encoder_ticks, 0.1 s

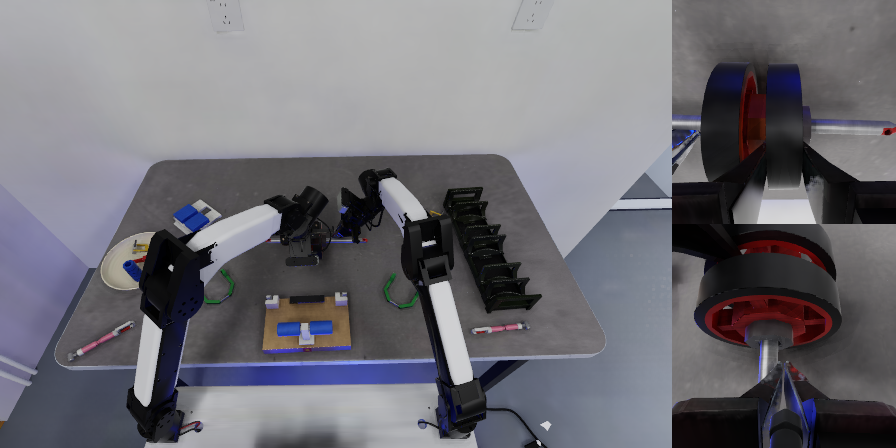R joints 16 146 131 -70 -43 -71, 465 -59 62, -12 68 -73, 99 0 -16, 0. L joints -38 122 102 -46 -19 143, 431 32 100, 47 2 -88, -4 100 0, 24. Camera -126 -53 815, 64 -1 -76, -1 -100 0
2231,3706,3539,1254,1553,1242,0,1616,3438,3206,1522,1836,3678,24

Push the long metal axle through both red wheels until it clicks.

2236,3716,3559,1229,1530,1237,0,1613,3439,3206,1520,1837,3677,0
